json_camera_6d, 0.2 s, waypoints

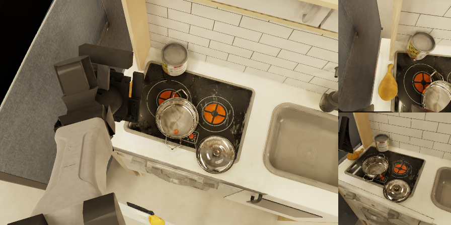R -100 -23 716, 22 -38 90, 97 20 -16, 64. Camera 819, -1 -30 -95
{"arm": {"position": [-0.100, -0.023, 0.716], "rotation": [0.118, -0.902, -0.416, 0.967, 0.199, -0.157], "gripper": 0.064}}

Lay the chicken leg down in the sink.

{"arm": {"position": [-0.099, -0.016, 0.723], "rotation": [0.116, -0.911, -0.396, 0.964, 0.199, -0.174], "gripper": 0.064}}
